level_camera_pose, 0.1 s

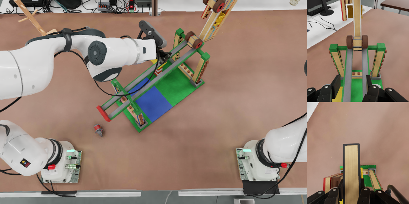R 313 561 695, -3 100 -3, 61 -1 -79, 32. L 43 662 487, 60 64 47, 61 0 -79, 50. Camera 1036, -1 94 35, 100 1 0
R578640424497600497561499421032 L511665372560564547561500421050

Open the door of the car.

R580648426483598486561499421000 L511666372560564547561500421050
